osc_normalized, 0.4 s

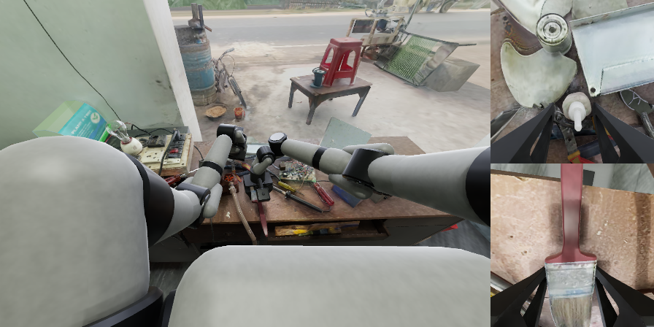R 451 13 14, -20 -4 -98, -16 99 -1, 58. L 644 104 48, 46 -7 -88, -19 -98 -2, 49. Base. Camera 64 58 606, 69 1 -72, 1 -100 0

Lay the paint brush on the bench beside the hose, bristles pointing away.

[0.010, -0.001, 0.001, 0.000, -0.004, -0.003, -0.12, 0.055, 0.011, 0.002, 0.007, -0.029, 0.006, -0.10, 0.000, 0.000, 0.000]
